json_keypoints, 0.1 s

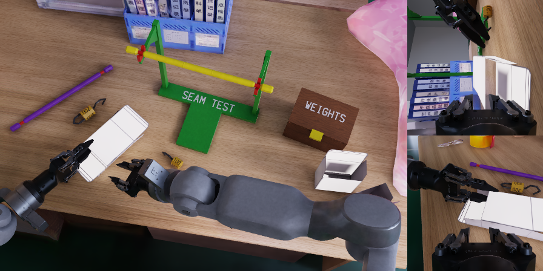R 400 293 52, 21 75 -62, 96 -27 0, 34. L 455 375 51, 85 -51 -12, -10 6 -99, 28. Camera 92 -6 1163, 38 8 -92, 21 -98 0
{"right": {"points": [374.9, 202.9, 126.5, 374.5, 300.7, 52.0, 426.3, 286.1, 51.9]}, "left": {"points": [353.1, 436.1, 66.0, 453.0, 376.9, 27.3, 458.0, 373.7, 75.5]}}

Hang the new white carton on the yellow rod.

{"right": {"points": [374.8, 202.9, 126.2, 374.5, 300.8, 51.7, 426.0, 286.2, 51.7]}, "left": {"points": [352.9, 435.9, 68.4, 453.0, 376.5, 32.0, 457.5, 373.7, 75.0]}}
